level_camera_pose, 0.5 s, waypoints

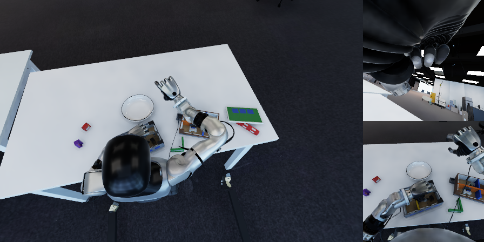R -100 600 530, -47 55 70, 46 82 -33, 28, tips -12 -77 134, -12 -117 132, 0 -81 80, 14 -82 76, 29 -85 72. L -155 771 350, 53 84 13, 61 -48 63, 38, tips -8 67 135, -11 118 133, 0 80 79, 14 84 74, 31 84 74. Camera 831, 0 87 50, 100 0 0
R475650383453555570546582467028t500500500i500500500m500500500r500500500l500500500 L461693338553584513561452563038t500500500i500500500m500500500r500500500l500500500

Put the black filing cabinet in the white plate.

R475650383453555570546582467031t500499500i500501500 L462701337553584512561452563035
